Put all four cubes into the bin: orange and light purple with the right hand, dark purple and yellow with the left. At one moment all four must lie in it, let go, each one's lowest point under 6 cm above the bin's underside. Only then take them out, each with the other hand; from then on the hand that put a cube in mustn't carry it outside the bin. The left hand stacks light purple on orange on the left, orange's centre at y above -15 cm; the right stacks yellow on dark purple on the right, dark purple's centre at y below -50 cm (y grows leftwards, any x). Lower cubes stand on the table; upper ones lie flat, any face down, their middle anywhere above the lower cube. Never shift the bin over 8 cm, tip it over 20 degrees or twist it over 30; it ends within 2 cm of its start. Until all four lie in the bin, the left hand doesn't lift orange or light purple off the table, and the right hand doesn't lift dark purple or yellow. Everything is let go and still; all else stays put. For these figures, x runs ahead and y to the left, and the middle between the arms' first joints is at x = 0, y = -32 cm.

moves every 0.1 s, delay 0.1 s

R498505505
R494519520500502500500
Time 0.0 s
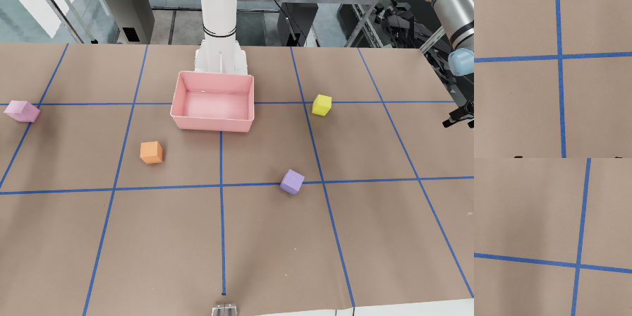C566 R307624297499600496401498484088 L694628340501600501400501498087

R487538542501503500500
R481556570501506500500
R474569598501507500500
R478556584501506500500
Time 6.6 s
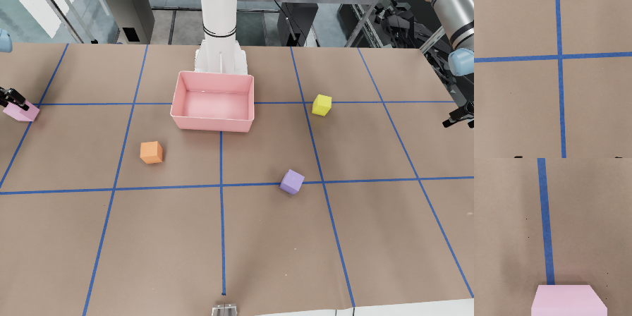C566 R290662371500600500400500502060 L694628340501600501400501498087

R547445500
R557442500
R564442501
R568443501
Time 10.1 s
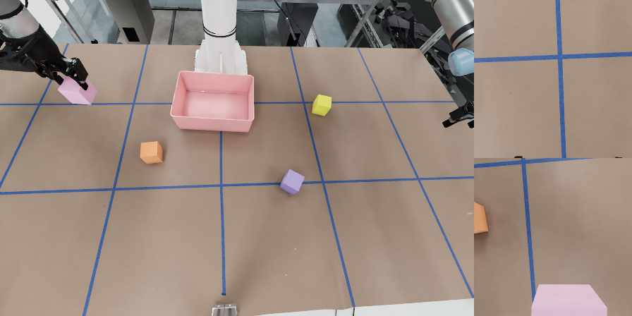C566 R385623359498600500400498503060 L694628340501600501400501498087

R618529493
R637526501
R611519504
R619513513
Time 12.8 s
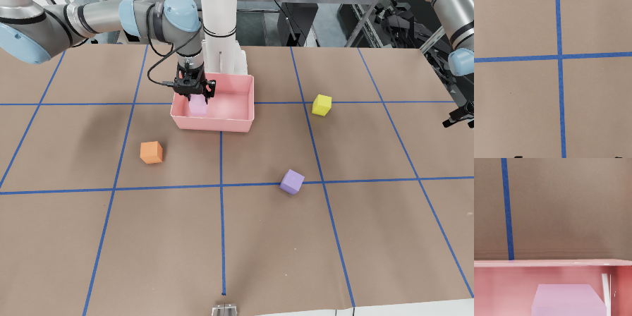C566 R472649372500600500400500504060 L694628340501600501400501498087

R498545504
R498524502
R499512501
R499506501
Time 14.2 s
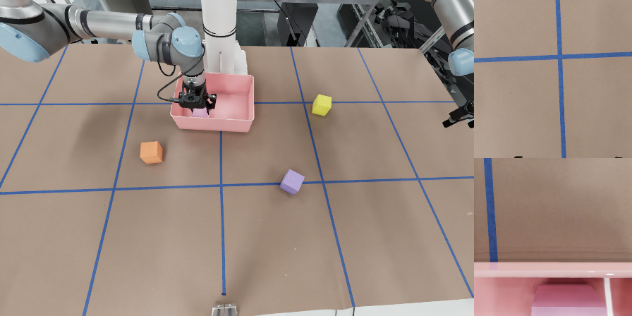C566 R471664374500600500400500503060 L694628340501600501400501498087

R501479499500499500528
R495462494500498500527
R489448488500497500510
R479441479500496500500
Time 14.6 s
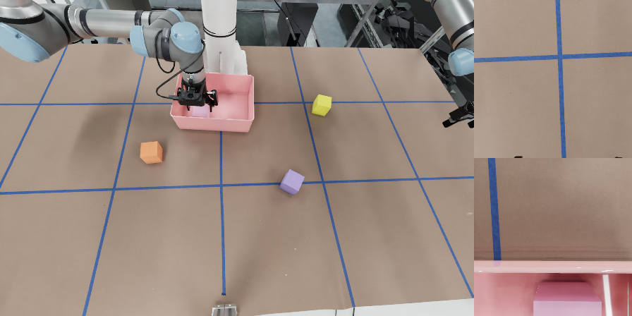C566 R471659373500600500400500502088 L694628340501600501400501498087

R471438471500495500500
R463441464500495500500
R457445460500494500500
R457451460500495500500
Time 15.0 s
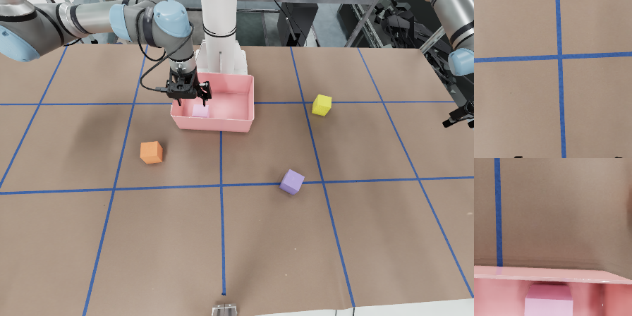C566 R465645367500600500400500498088 L694628340501600501400501498087

R459457462500495500500
R469470472500496500500
R480481481
R488490489
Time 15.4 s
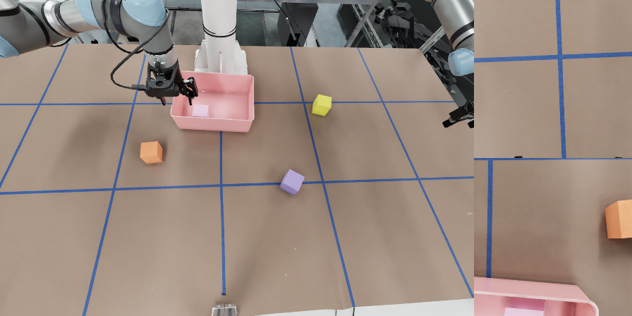C566 R456634358500600500400500494088 L694628340501600501400501498087

R494495495
R497498497
R498499498
hold
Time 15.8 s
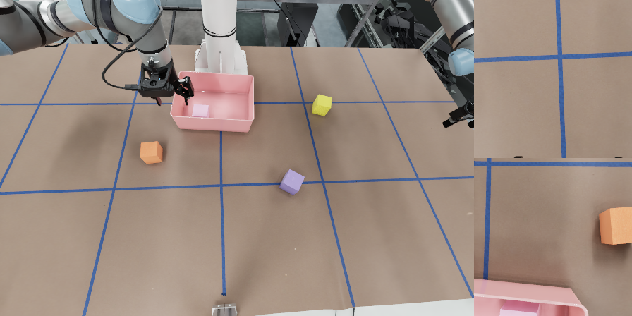C566 R454632356500600500400500493088 L694628340501600501400501498087

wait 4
R495508493
R479528473500498500500
R456552448500496500500
R429572428500493500500
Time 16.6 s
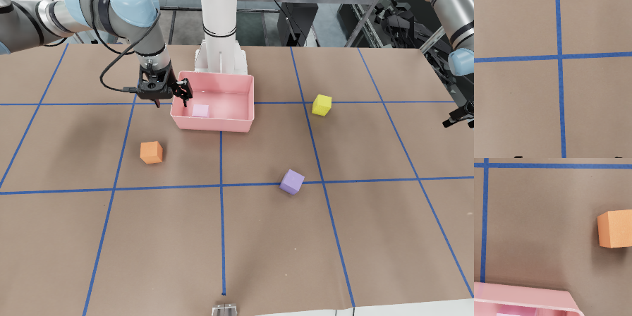C566 R452635354500600500400500492088 L694628340501600501400501498087

R437561438500494500500
R426562437500494500500
R434550450500495500500
R450536464500497500500
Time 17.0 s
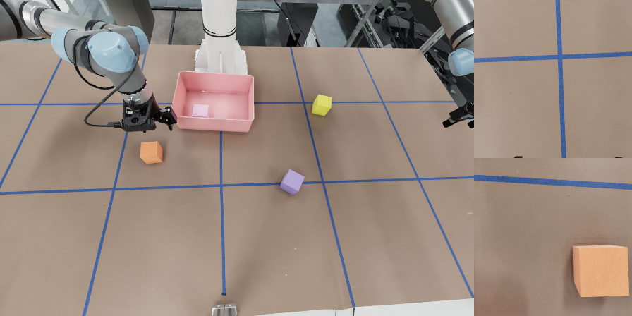C566 R436650338500600500401500487088 L694628340501600501400501498087

R467523478
R481513488
R491506494
R495503497
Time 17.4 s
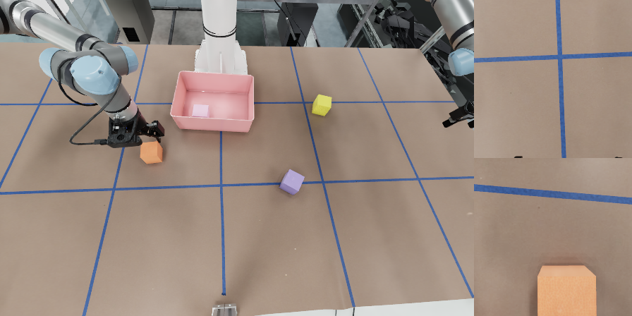C566 R427657332500600500401500485088 L694628340501600501400501498087

R498502499
hold
hold
hold
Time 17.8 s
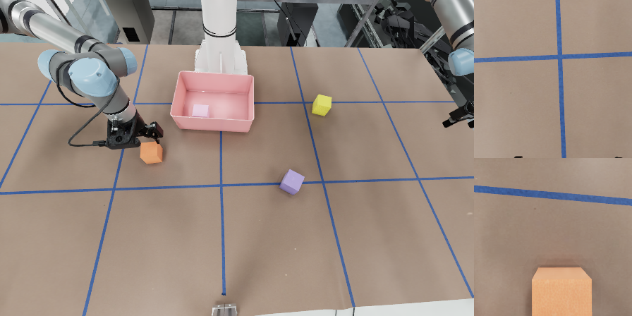C566 R426657331500600500401500485088 L694628340501600501400501498087

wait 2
R501503499
R502506498
R502508497
R503509496
R503509497500499500500
R503509497
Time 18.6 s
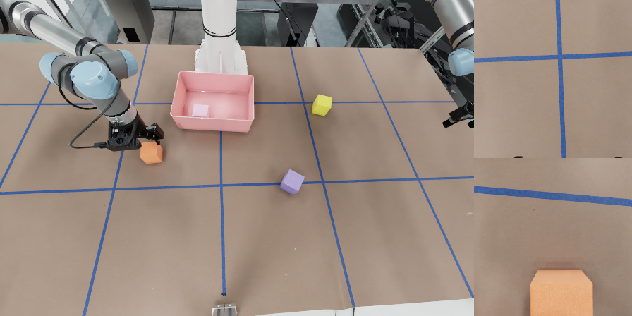C566 R426659330500600500401500485088 L694628340501600501400501498087

R503508497
R503507497
R503507498
R503506498
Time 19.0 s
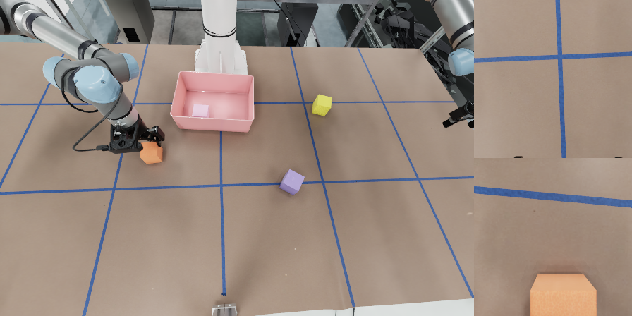C566 R426661329500600500401500485088 L694628340501600501400501498087

R502506498
R502505498
R502505499
R502505499
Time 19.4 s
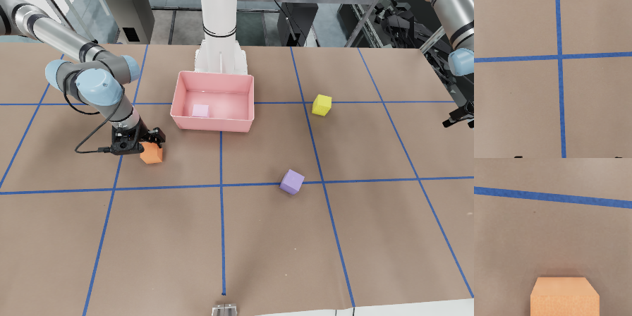C566 R427662329500600500401500485088 L694628340501600501400501498087

R502504499
R502504499
R502504499
R502504499
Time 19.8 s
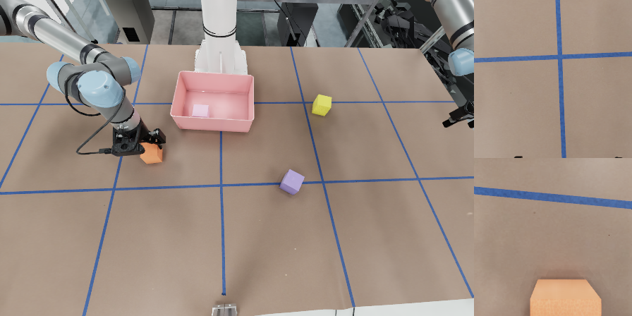C566 R427663329500600500401500485088 L694628340501600501400501498087

R502504499
R502504499
R502504499
R502504499
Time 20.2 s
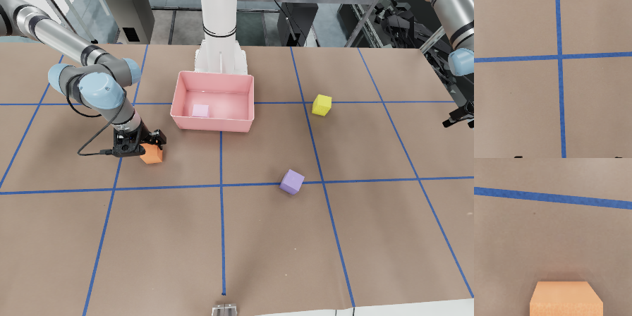C566 R427664328500600500401500485088 L694628340501600501400501498087

R502503499
R502502499
R502502500
R502501500
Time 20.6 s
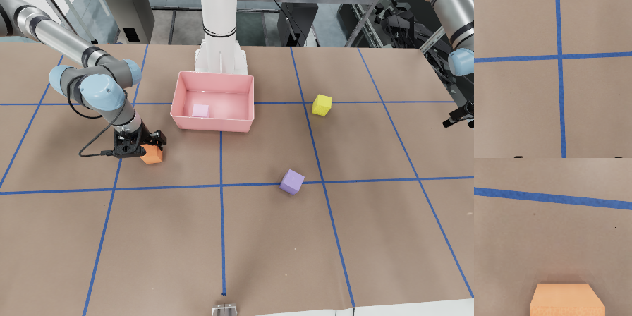C566 R427665328500600500401500485088 L694628340501600501400501498087

hold
hold
hold
hold
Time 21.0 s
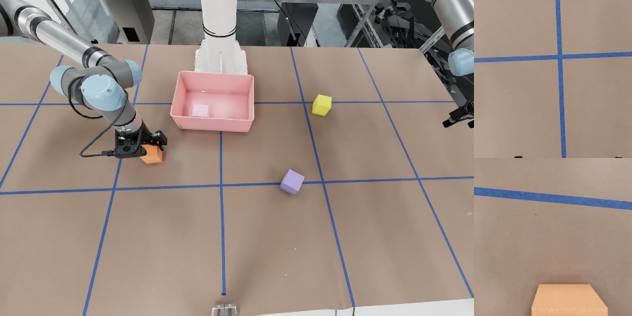C566 R428665328500600500401500485088 L694628340501600501400501498087

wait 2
R500500500501499500460
R500499500501499500460
R500499500501499500460
hold
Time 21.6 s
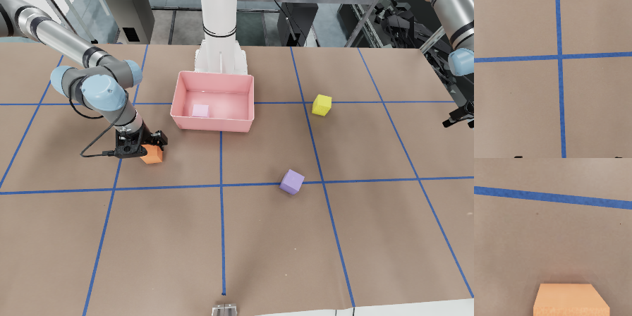C566 R428665328500600500401500484083 L694628340501600501400501498087

R499499499500500500460
R499499499500500500460
R499489500500501500460
R500478500500501500460
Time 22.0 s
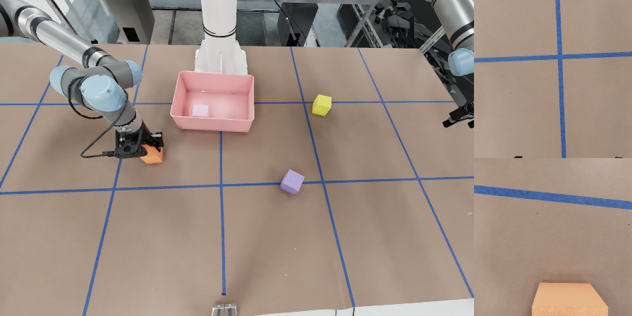C566 R428665328500600501401500484058 L694628340501600501400501498087

R506458508500502500460
R511441516500503500490
R519432528500504500490
R525428537499504500490
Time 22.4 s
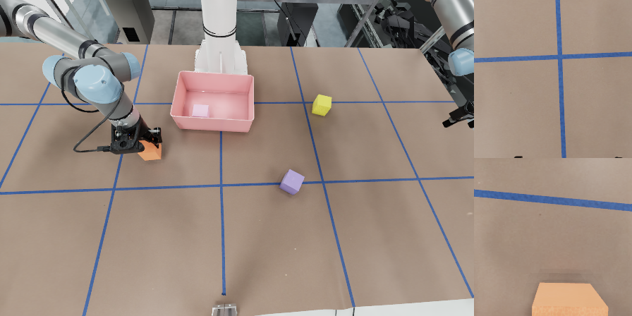C566 R429657329500600501401500485058 L694628340501600501400501498087

R531429545499505500490
R535432552500505500490
R528450542500504500490
R529453545500504500490
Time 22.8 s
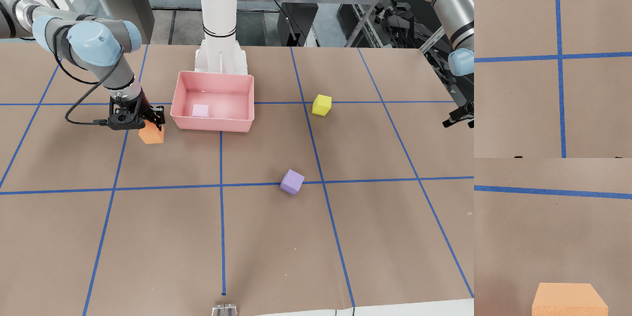C566 R435640339500600500401500489058 L694628340501600501400501498087

R531454548500504500490
R533455549500504499490
R533457550500504499490
R525468538
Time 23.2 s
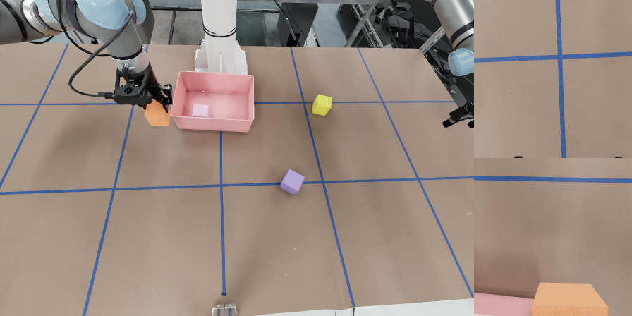C566 R443629350500600501400500492058 L694628340501600501400501498087

R517479526
R510488515
R506494508
R503497504
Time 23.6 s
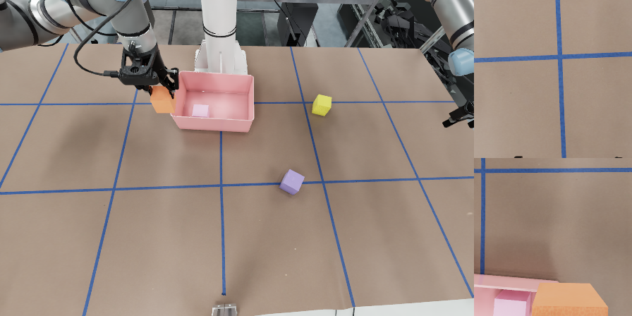C566 R447622357500600501400500495058 L694628340501600501400501498087

hold
hold
R498502498
R498502497
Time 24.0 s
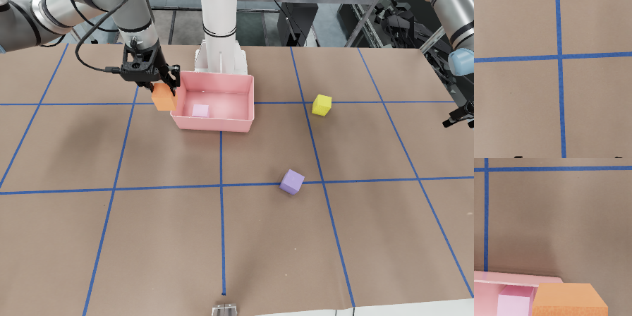C566 R448621358500600501400500495058 L694628340501600501400501498087

R498502497
R498502498
R498502498
hold
hold
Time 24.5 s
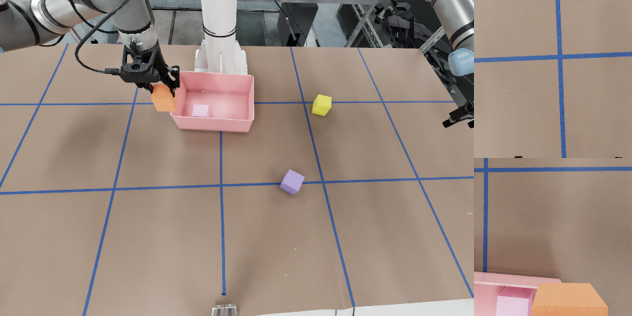C566 R448622358500600501400500494058 L694628340501600501400501498087

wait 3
R508507509
R527524531500502501490
R550546563500504501490
R570562594499506501490
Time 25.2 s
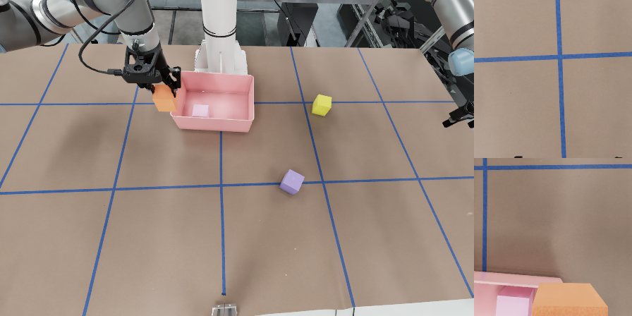C566 R450624360500600501400500495058 L694628340501600501400501498087

R560552583499505501490
R561551593499506500490
R549539581500505499490
R536528560500503499490
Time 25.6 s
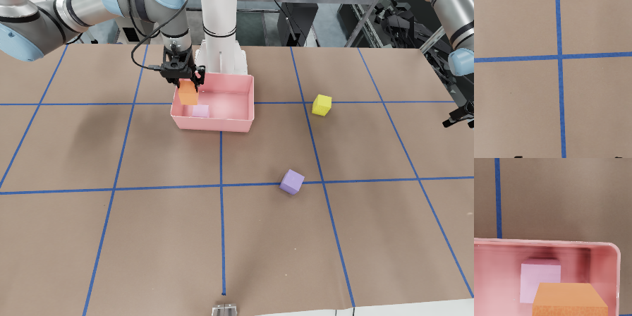C566 R464638380499600500400499500058 L694628340501600501400501498087

R523517540
R513509523
R507504512
R504502506
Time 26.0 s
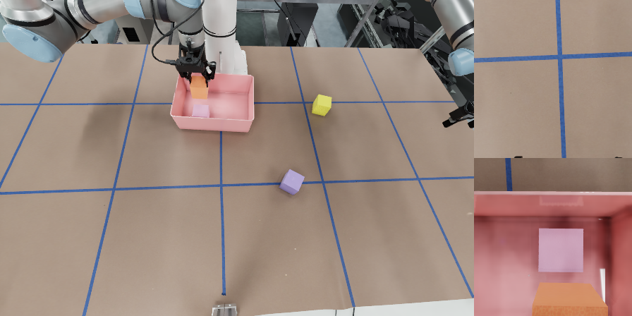C566 R471643391499600500400499502058 L694628340501600501400501498087

R502501503
R501500501
hold
hold
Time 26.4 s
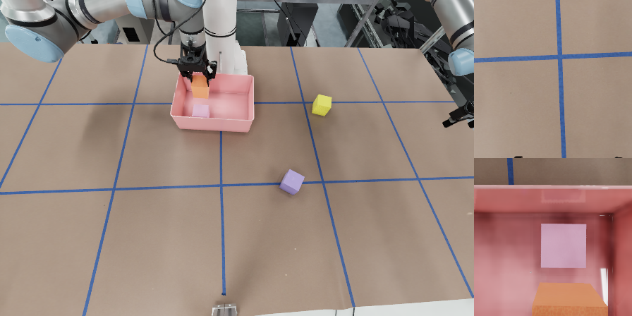C566 R472643393500600500400500502058 L694628340501600501400501498087

hold
R501512499
R502539499
R501567499
R498574500
R497560500
R496541501
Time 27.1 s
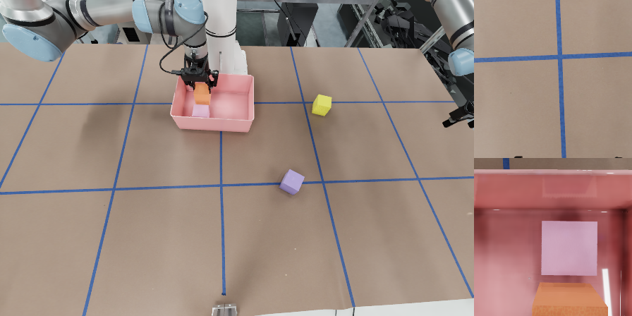C566 R472655392500600500400500502058 L694628340501600501400501498087

R497523501
R498512500
R498506500
R498503500
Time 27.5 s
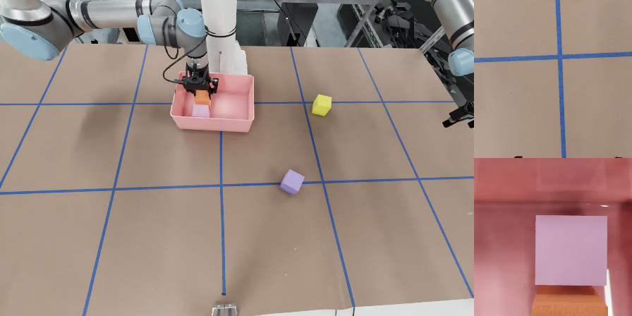C566 R472663393500600500400500502058 L694628340501600501400501498087

R498502500
hold
hold
hold
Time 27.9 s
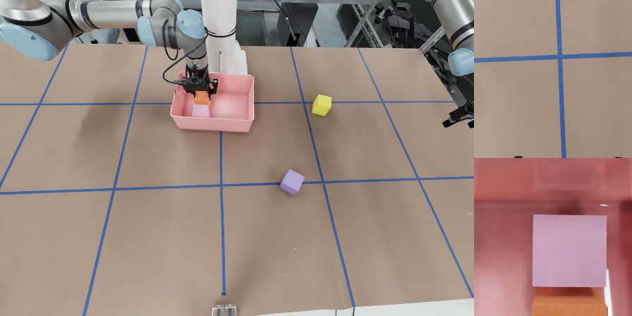C566 R471664393500600500400500502058 L694628340501600501400501498087

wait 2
R501499500500500500530
R501498500500500500530
R501487500500500500530
R501475500500500499530
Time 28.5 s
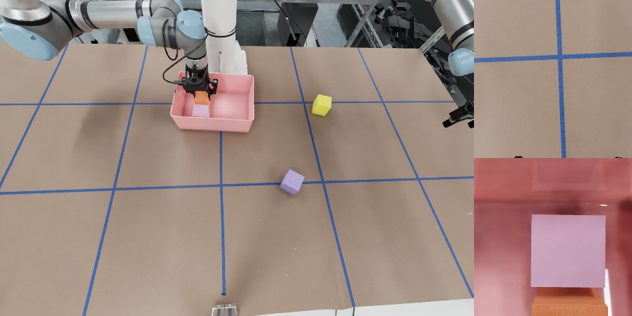C566 R471663393499600500400499502059 L694628340501600501400501498087

R501452500500500499528
R501433499500500499512
R490421495
R480416491
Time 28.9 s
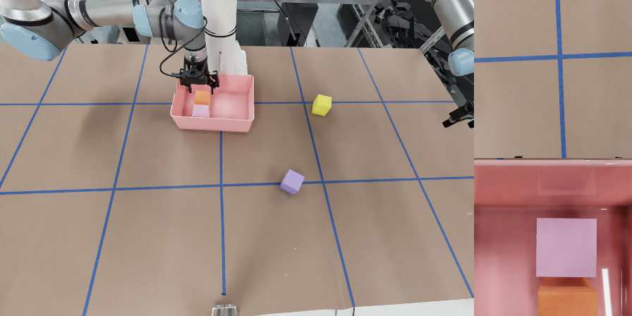C566 R472654393500600500400500502088 L694628340501600501400501498087

R464419485
R468439486
R458444482
R450447479
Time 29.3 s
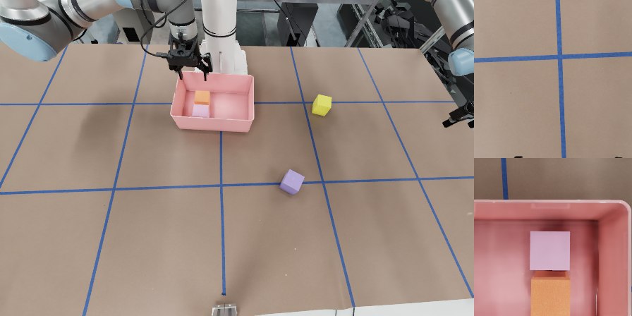C566 R464634390500600500400500502088 L694628340501600501400501498087

R441445476
R434443473
R447456479
R445456478
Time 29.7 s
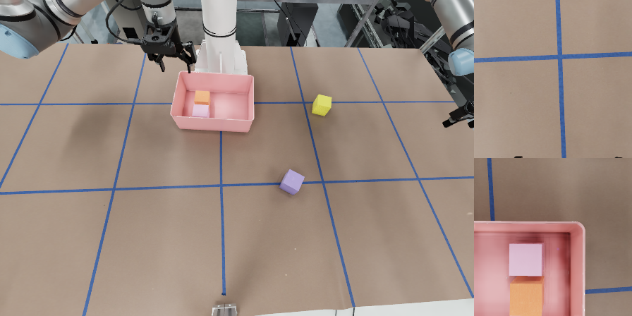C566 R451621384500600500400500502088 L694628340501600501400501498087

R443455477
R436451474
R431447471
R446459478
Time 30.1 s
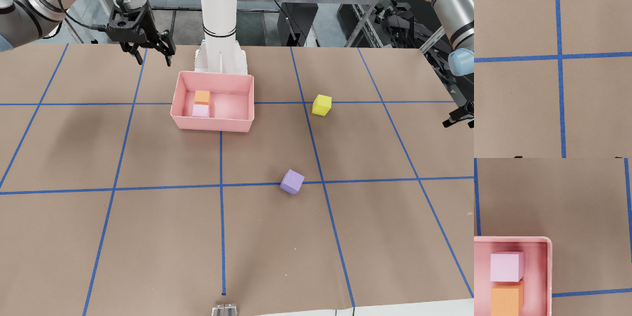C566 R439611379500600500400500502088 L694628340501600501400501498087

R444458477
R441457476
R435453473
R435453474
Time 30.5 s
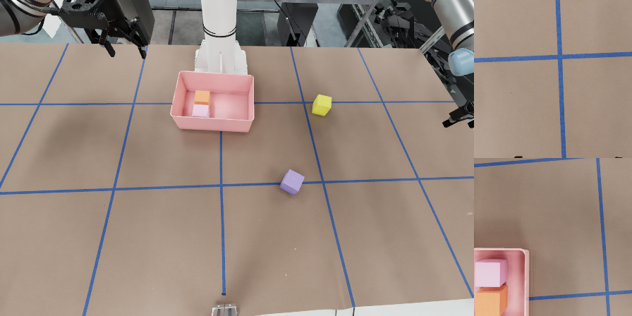C566 R424601373500600500400500502088 L694628340501600501400501498087

R437455475
R454467482
R469478488
R483488494
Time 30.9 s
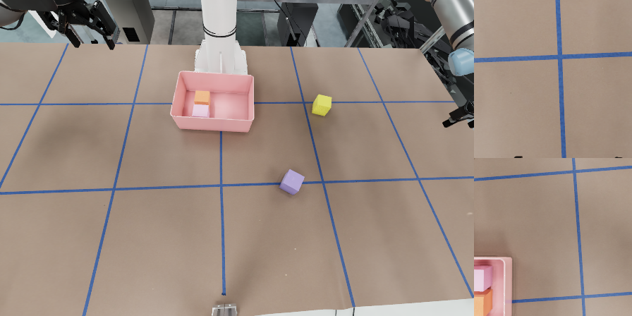C566 R409590366500600500400500502088 L694628340501600501400501498087

R492494497
R496497498
R498499499
hold
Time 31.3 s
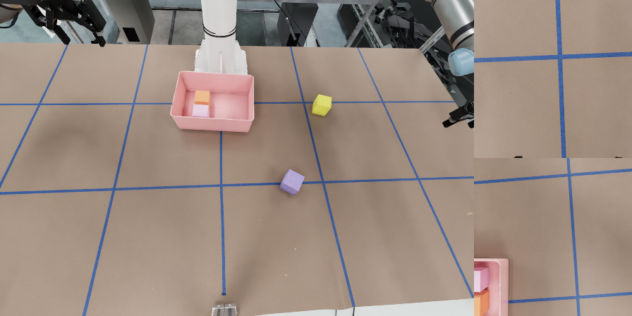C566 R407588366500600500400500502088 L694628340501600501400501498087

hold
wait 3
L496503501
L485510505501502498500
L468520511502504496500
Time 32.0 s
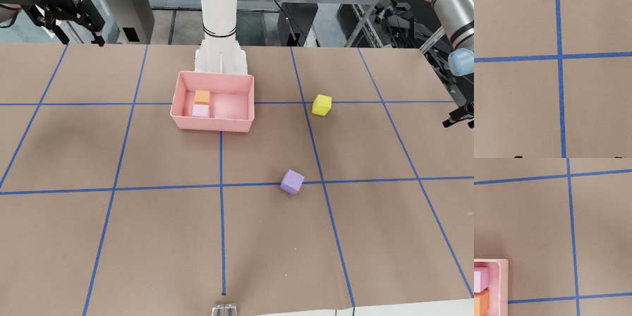C566 R407588365500600500400500502088 L694629340501600501400501498087

L448531520503507494500
L427541530503510492500
L408547542503512491500
L392549554502514492500
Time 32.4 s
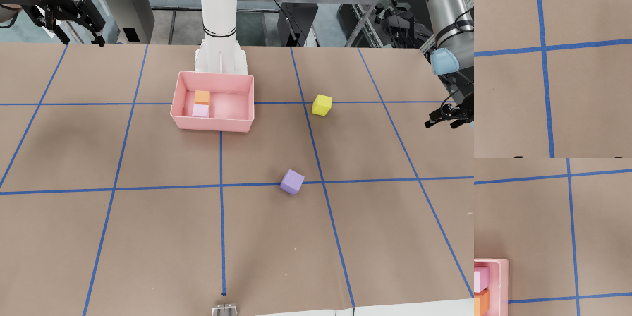C566 R407588366500600500400500502088 L683635344506600503400506503087

L412537545501511494500
L404534554500511496500
L397529563499512499500
L386524575498512502500
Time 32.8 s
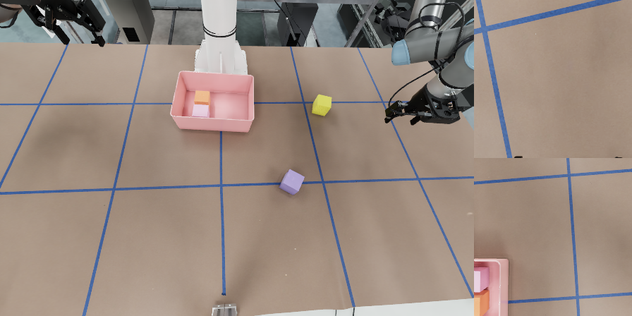C566 R407588366500600500400500502088 L656647358513599503402512515087

L408517562498510502500
L406510568498509505500
L407503572498508507500
L406497576499507509500
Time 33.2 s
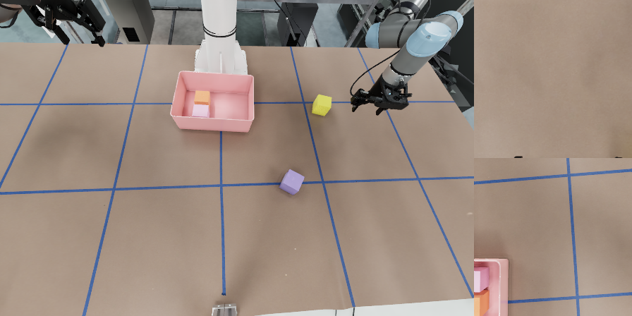C566 R407588366500600500400500502088 L635651372511599501403511523087

L411492575500506510500
L423489567500504510500
L443489552501503508500
L463491534501501505500
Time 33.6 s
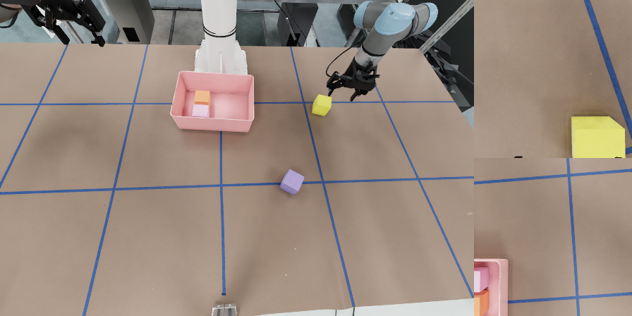C566 R407588366500600500400500502088 L613650389504600500404504528087

L479494520500501503500
L489496510
L495498505
L498499503
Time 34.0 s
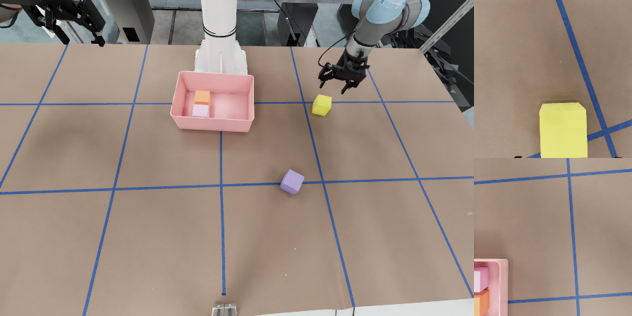C566 R407588366500600500400500502088 L606648395500600500404500529087

hold
hold
hold
hold
